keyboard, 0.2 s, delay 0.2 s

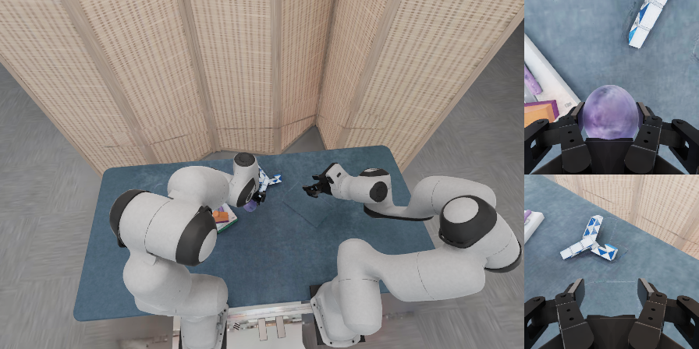R 189 1016 598, -55 67 51, 68 0 73, 60. L -68 1075 533, 0 100 0, 100 0 1, 55. Camera 1190, -1 85 53, 100 1 0

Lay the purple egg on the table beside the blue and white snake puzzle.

R> x1 L> d1 f19 e1 x40
